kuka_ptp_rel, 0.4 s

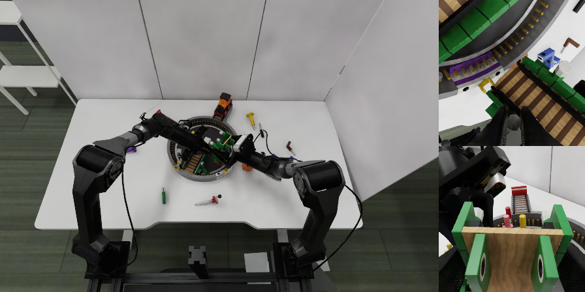R joints 15 110 -40 -49 -59 26, 364 -59 147, 52 83 -20, 83 -55 -11, 72. L joints -23 119 -82 -62 57 -20, 351 -16 124, -8 -78 -62, 60 -53 60, 11. Camera -106 -36 939, 51 -2 -86, 1 -100 3

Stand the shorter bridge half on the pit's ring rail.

R: PTP_REL {A1 -3.27, A2 -2.81, A3 3.35, A4 -3.24, A5 -1.37, A6 0.54}
R: GRIP(72.8)
L: PTP_REL {A1 -0.01, A2 0.00, A3 0.12, A4 -0.09, A5 -0.06, A6 0.11}
L: GRIP(0.0)
